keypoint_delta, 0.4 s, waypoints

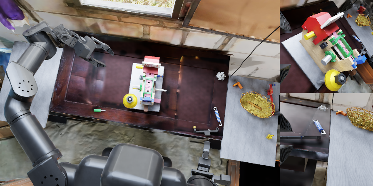R 336 1317 -6, 29 51 81, 8 83 -55, 24. L -146 1126 378, 70 68 -22, -59 36 -73, 56. Camera 1376, 0 98 19, 100 0 0

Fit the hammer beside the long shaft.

R509515525501503498500495503 L500500500502499503497502497
